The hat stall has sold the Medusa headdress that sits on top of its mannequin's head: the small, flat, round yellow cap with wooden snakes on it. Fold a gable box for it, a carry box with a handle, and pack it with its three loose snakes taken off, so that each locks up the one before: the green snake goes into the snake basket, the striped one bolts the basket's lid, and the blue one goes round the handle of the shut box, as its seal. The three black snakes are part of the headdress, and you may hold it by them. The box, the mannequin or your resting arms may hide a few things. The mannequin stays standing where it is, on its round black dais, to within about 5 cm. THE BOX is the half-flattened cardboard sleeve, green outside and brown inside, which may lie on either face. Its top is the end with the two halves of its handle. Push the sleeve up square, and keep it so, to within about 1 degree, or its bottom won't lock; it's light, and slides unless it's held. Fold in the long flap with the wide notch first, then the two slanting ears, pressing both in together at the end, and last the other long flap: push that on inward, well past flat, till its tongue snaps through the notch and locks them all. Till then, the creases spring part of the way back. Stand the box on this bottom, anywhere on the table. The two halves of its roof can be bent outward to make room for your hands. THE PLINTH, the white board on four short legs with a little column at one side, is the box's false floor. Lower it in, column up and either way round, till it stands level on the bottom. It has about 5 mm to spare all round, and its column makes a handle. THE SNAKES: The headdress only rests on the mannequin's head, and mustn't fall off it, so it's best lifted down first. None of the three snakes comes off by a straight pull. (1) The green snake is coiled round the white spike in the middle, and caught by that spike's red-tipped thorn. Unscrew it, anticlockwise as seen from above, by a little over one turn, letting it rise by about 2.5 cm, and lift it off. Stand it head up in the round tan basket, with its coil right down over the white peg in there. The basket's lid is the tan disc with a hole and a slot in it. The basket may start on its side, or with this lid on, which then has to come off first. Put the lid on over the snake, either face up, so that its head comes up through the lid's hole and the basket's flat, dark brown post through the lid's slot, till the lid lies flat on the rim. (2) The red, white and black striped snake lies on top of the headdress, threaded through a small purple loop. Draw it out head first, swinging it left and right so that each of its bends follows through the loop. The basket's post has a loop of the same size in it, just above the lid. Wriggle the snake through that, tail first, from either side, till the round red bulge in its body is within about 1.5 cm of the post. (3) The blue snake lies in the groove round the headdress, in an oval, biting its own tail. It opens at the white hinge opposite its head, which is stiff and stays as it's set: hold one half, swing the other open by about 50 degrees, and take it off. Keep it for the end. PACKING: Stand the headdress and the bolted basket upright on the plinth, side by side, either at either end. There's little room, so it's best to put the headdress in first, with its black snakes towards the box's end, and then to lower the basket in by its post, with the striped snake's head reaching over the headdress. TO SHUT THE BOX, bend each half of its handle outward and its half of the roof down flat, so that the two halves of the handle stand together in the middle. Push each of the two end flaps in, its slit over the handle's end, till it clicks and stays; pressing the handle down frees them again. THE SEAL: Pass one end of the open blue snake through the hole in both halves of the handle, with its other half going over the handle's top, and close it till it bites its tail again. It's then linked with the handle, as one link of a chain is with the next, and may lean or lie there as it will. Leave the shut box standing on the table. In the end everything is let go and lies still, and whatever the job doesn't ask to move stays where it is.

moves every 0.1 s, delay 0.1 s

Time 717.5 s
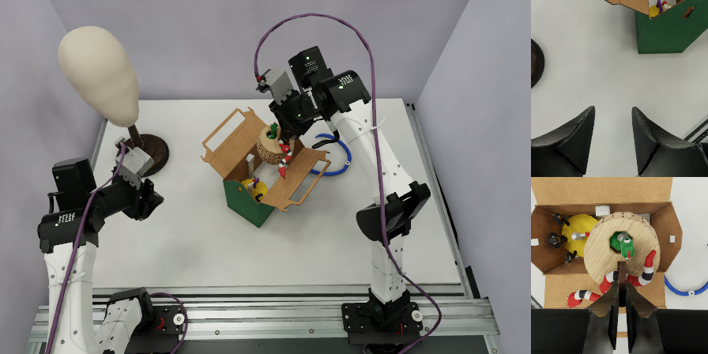C558 R514668388452580537559498581007 L438677351551552568579501439039

R499502509504502499494 L507496504500505498500
R499501507 L506495504501505498500
R500497504 L506495504501505498500
R499496503 L506495503501504498500
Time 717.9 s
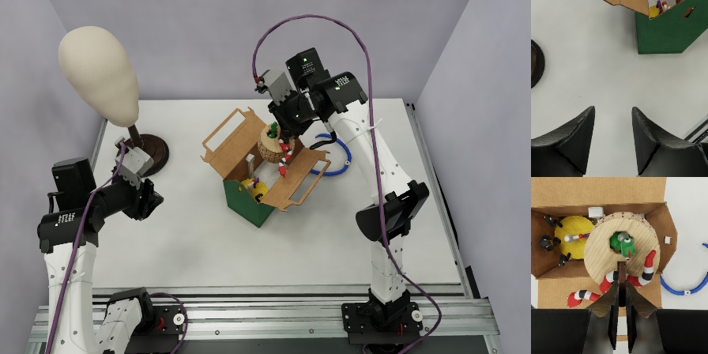C558 R514669390455580539560495580007 L438677351552552568579501439039

R499496503 L506496503501504498500
R499497502 L506496503500504498500
R499497502 L506497503500504498500
R499497502 L506497503500504498500
R499497502 L506497503500504498500
R499497502 L506497502500504498500
R499497502 L506497503500504498500
R499497502 L506497503500504498500
R499497502 L506497503500504498500
R499497502 L506497502500504498500
R499497502 L506497503500504498500
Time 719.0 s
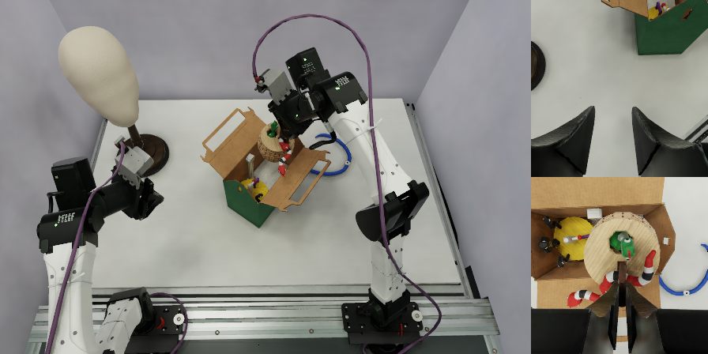C558 R514669390455580540560495580007 L438676351552551568579502439039

R499497501 L505498502500503498500
R500497501 L505498501500503498500
R499497501 L505498501501503499500
R500497501 L505498501501503499500
R500498501 L504498501501503499500
R500498501 L504499501500503499500
R500498501 L519497503502499497500
R500498501 L533494504505495496500
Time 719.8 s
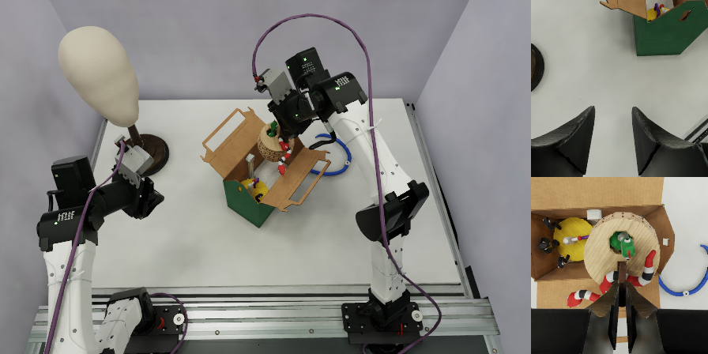C558 R514669390454579540560494580007 L439676351553551568578501438039

R500498501 L545493506507490495500
R500498500 L528495509506487495500
R500498501 L521494517505480494500
R500498501 L519495523505476493500
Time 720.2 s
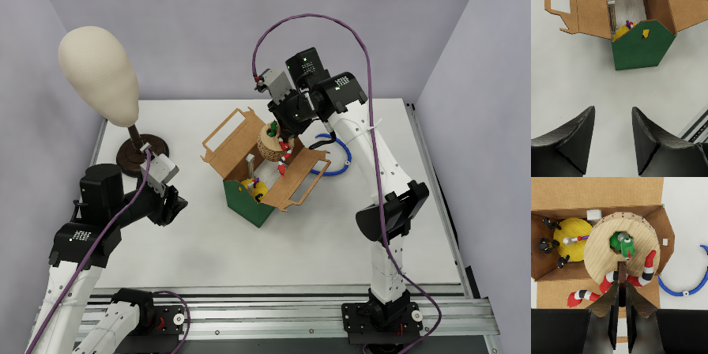C558 R514669390454579540560494580007 L453674348557545568576503435039

R500498500 L532499521505476493500
R500498500 L523499518505480494500
R500498501 L519495523506476493500
R500498500 L519494525507473492500
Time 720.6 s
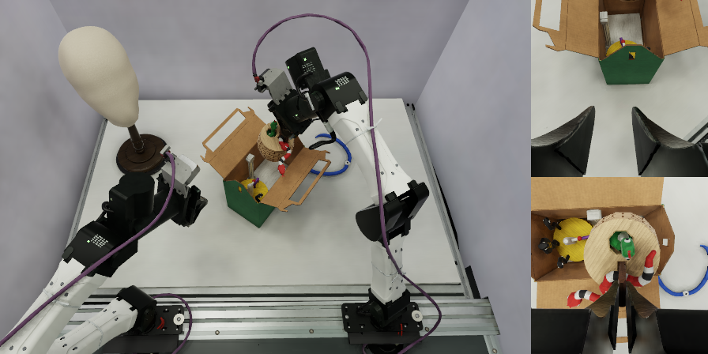C558 R514669390454579540560494580007 L464673348553542574581501441039

R500498500 L532493521508474492500
R500498500 L524496517507480493500
R500498500 L520494520508477492500
R500498500 L521489520509476491500
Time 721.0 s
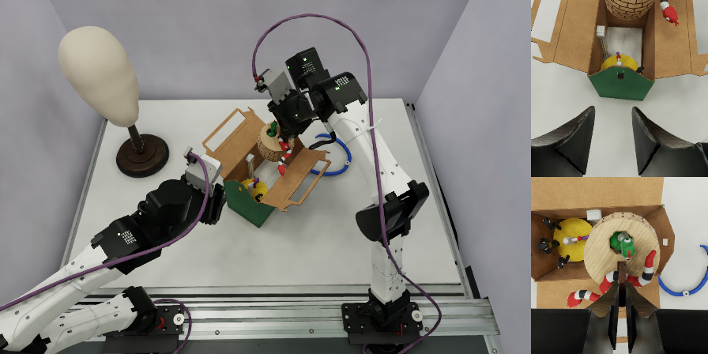C558 R514669390454579540560494580007 L475674351544539581588502452040

R500497500 L533485516511476490500
R501496500 L527486512509481491500
R501495500 L525482515510480490500
R501495500 L525479515511479488500
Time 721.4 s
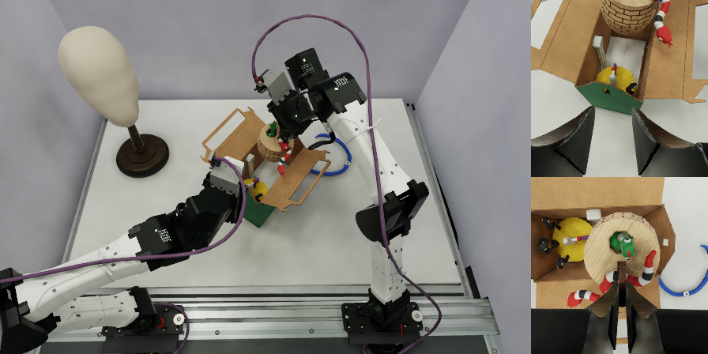C558 R514670391455580540560494580007 L485676352533535588593504463040

R501495500 L534472514513478486500
R501495500 L543481515512480487500
R501495500 L539492518510481489500
R501495500 L532496520509482489500
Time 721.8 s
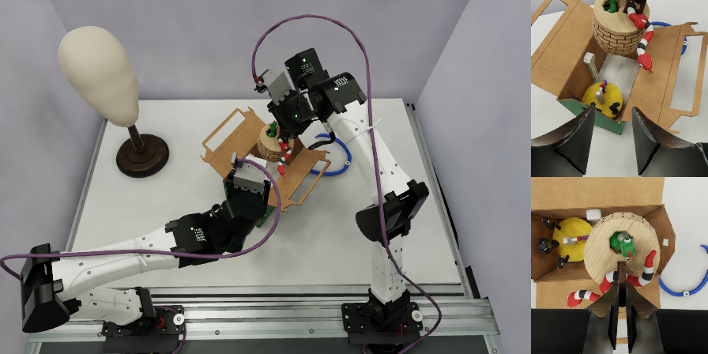C558 R514670391455580540560494580007 L497673355524526594597502475040

R501495500 L521493516508486490500
R500495500 L517493514507489490500
R500495500 L513494513505492491500
R501495500 L513497513504493492500
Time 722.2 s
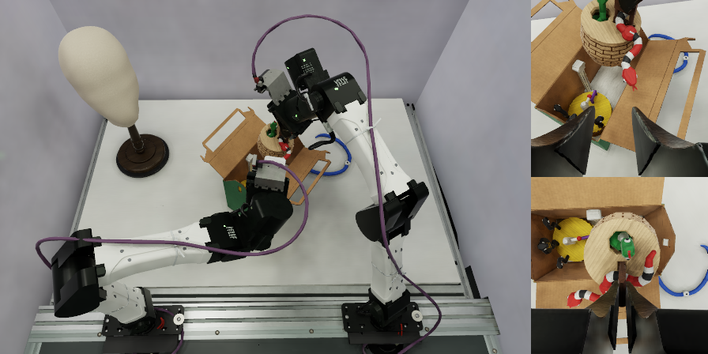C558 R514670391455580540560494580007 L505676360516522596599500484040

R500495500 L512501513503494494500
R500496500 L509502511503495495500
R500496500 L507501510503495495500
R501496500 L505499510503495495500
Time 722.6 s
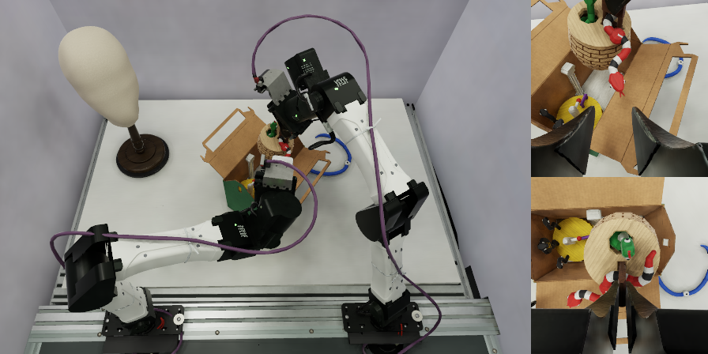C558 R514670391455580540560494580007 L510678361516521597599498484040

R501496500 L505498511503495495500
R501496499 L505499511503495496500
R501496499 L504500512503495496500
R501496499 L502498510503495496500
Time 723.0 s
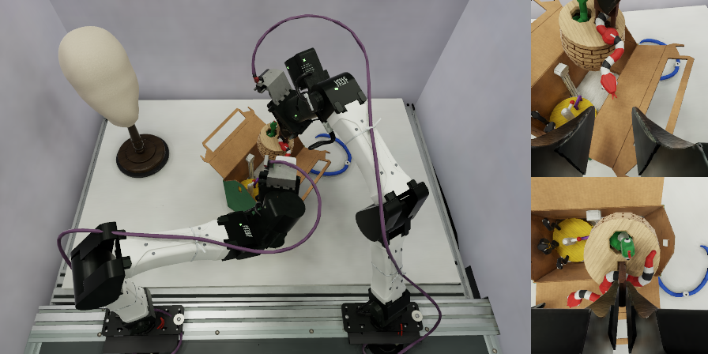C558 R514670391455580540560494580007 L512679362516520597599497484040

R501496499 L499497509502495497500
R501496499 L498495508502495497500
R501496499 L497495507502495497500
R501496499 L497497507502495498500
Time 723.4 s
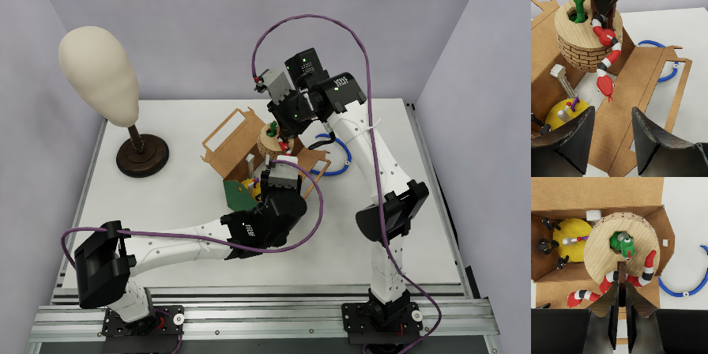C558 R514670391455580540560494580007 L513679363516519597599495485040

R501496499 L497498506502495498500
R501496499 L497498506502495498500
R501496499 L497498506502495498500
R501496499 L497498506502495498500
R501497500 L497498506502495498500
R501497500 L497498506502496498500
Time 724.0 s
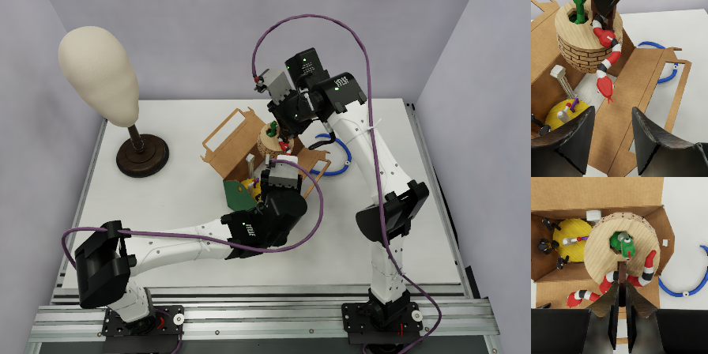C558 R514669391455579540560494580007 L513679364515519597599495485040

R501497500 L496497505501496498500
R501497500 L497497503
R501497500 L498497501
R500497500
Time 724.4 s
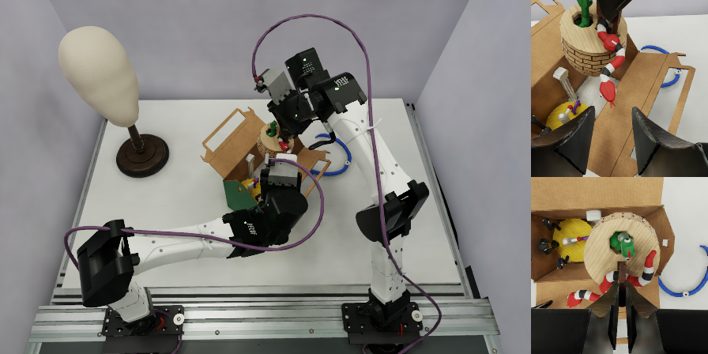C558 R514669391454579540560494580007 L513679365513518598599494488040

R500497500
R501497500
R501497500
R500497500
R501497500
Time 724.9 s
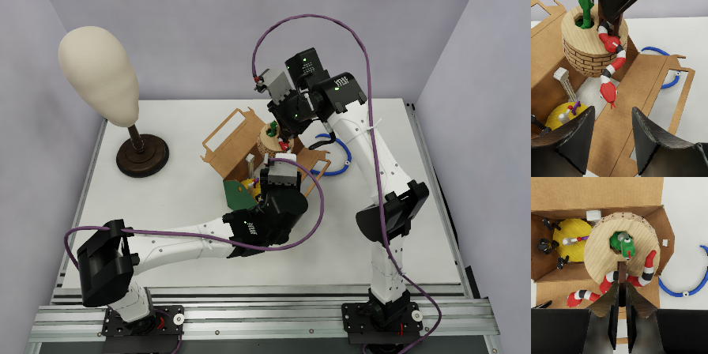C558 R514669391454579540560494580007 L512678365512517598599493489040

R501497500
R501497500
R501497500
R500497500
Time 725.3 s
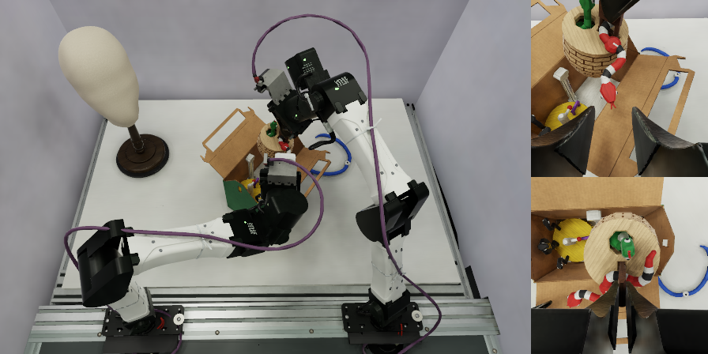C558 R514669391454579540560494580007 L512678365512517598599493489040

R500497500
R501497500
R501497500
R501497500
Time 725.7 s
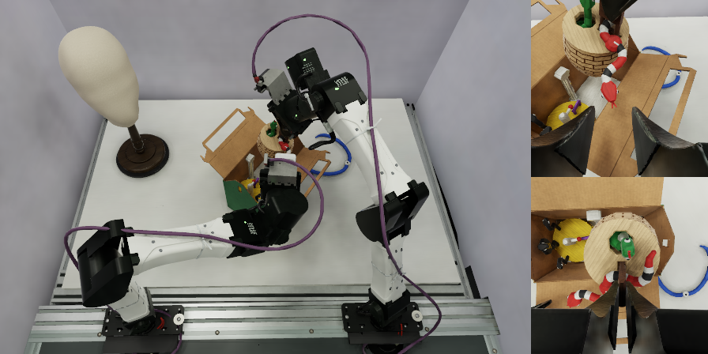C558 R514669391454579540560494580007 L512678365512518598599494489040

R500497500 L500503507
R501497500 L500505513500500499500
R500497500 L500507518500500498500
R501497500 L502507518500501497500
R500497500 L506505514500503496500
R501497500 L508502508501504496500
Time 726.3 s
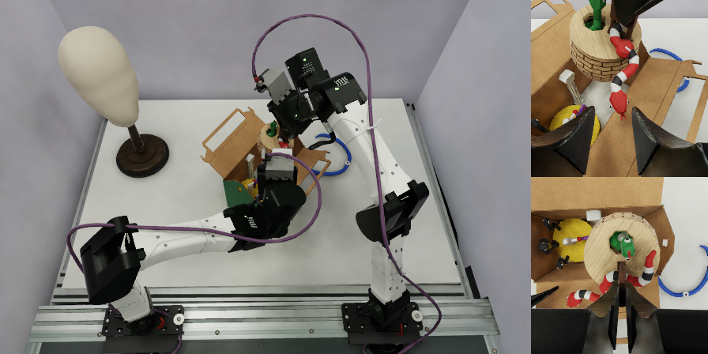C558 R514669391454579540560494580007 L510681370508518598600494493040

R500497500 L508502506501504496500
R500497500 L507503507501504497500
R500497500 L506505508500503498500
R501497500 L505507509500503499500
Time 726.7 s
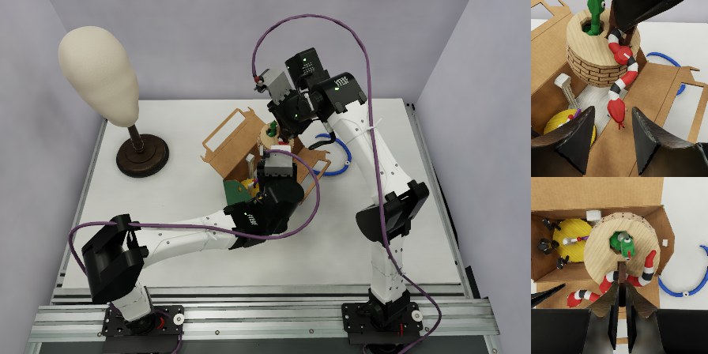C558 R514669391454579540560494580007 L511681372509517598599491493040

R501497500 L505507508500503499500
R500497500 L506503505500504498500
R500498500 L506501503501504498500
R501497500 L506500501501504498500
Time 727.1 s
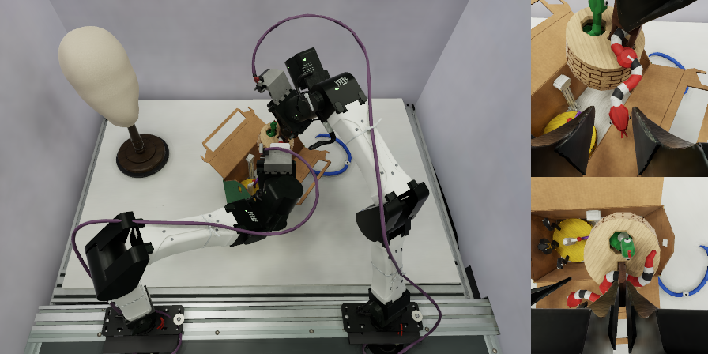C558 R514669391454579540560494580007 L510682374508518598599490493040

R501497500 L506501500501504499500
R501497500 L505501500500504500500
R501498500 L505502500500503500500
R500497500 L504503500500503500500
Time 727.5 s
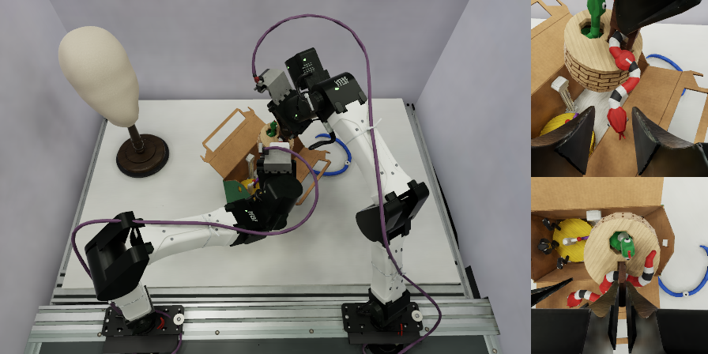C558 R514669391454579540560494580007 L511682375509517598599489493040

R501498500 L504502500500503500500
R500498500 L504502500500503500500
R500498500 L504502500500503500500
R500498500 L504502500500503500500
L504502500500503500500
R500498500 L503502500
R500498500 L502502500
R500498500 L501503500
R500498500 L500503500
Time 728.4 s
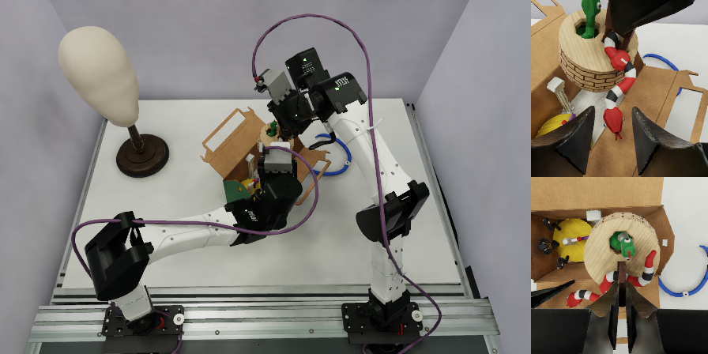C558 R514669391454579540560494580007 L512682375511517598599488491040

L500504500
L499504500
L499504500
L499504500
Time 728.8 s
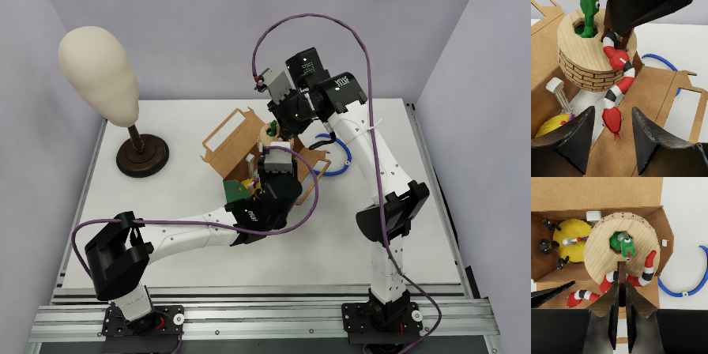C558 R514669391454579541560494579007 L512682375512517598599488490040

L499504499
L499504499
L499504499
L499504499
L499504499
L499504499500500502495
L499504499500500501495
L499504499500500501493
L500503499500500501493
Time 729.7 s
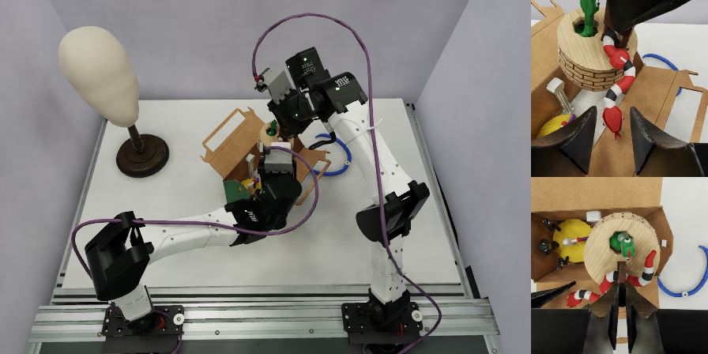C558 R514669391454579541560494579007 L512682375512517598599489490035

L500503499500500501493
L500502500500500501493
L500502499499500500493
L500502499499500500493
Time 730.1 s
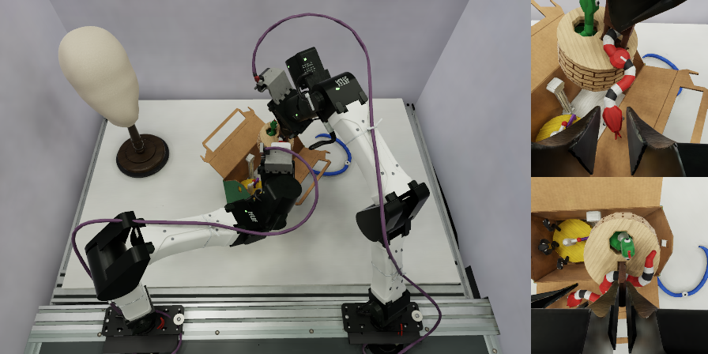C558 R514669391454579541560494579007 L512682375512517598599489490026

L500502499499500500493
L500502499499500500493
L500502499499500500495
L500502499499500500495
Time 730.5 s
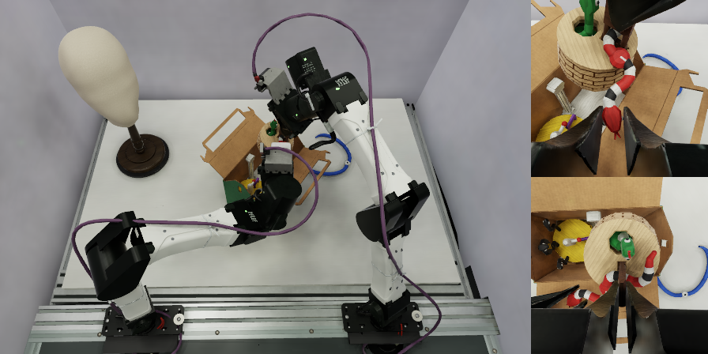C558 R514669391454579541560494579007 L512682375512517598599489490022

L500498499499499503506
L501493498499498505500
L502489497499498508500
L502485496499497509500
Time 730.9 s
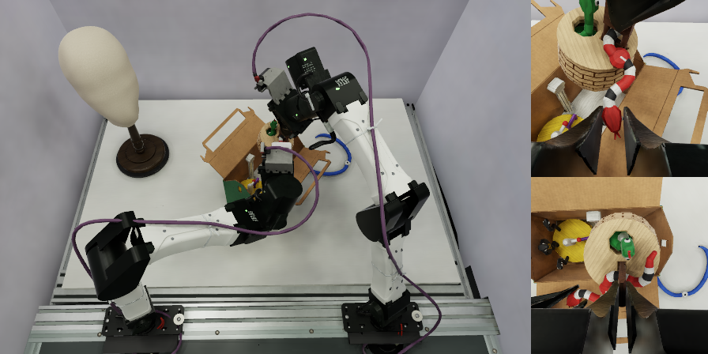C558 R514669391454579541560494579007 L512682375511518598599491490022

L501482496500496510500
L501480495501495510500
L500478495502498509500
R500503500 L499476495502500508500
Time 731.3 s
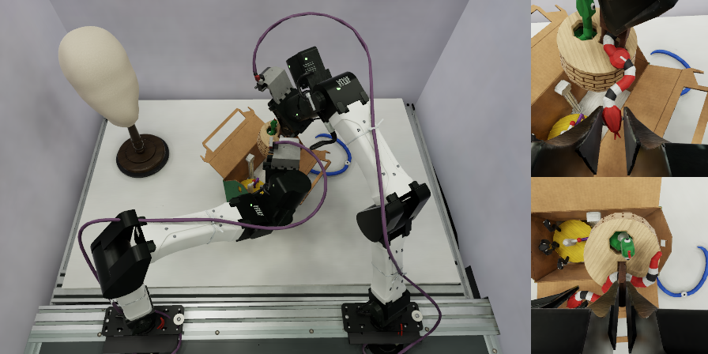C558 R514668391454578542560493579007 L512680375507521598600499493022

R500505500 L496476497502505506500
R500505500 L493474499503510504500
R500505500 L491474500502514503500
R500505500 L488474501502517501500
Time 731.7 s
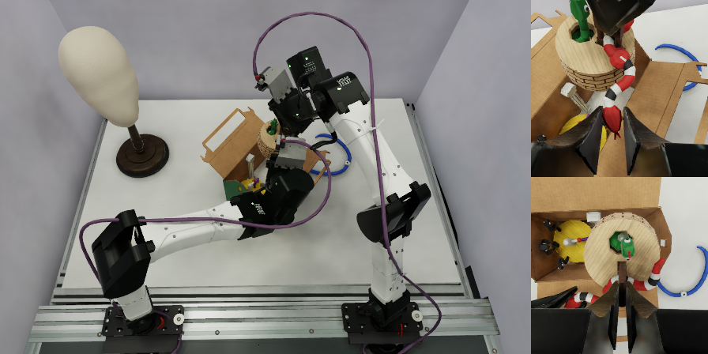C558 R514667390454578542561493579007 L512680375510523597599508488022

R499505501 L488474503503518499500
R500505501 L490475505504519498500
R500505500 L492476506505519498500
R500505500 L492476507505519498500
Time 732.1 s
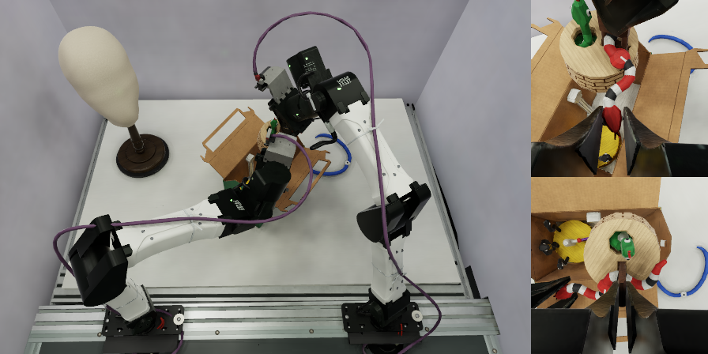C558 R514667391454578542561493579007 L508678375525526593595511471022

R500505499 L492477508506519497500
R501506498497500499494 L492477508506519497500
R501506497497499499494 L492478509508520496500
R501507497497499499494 L493477510508521496500
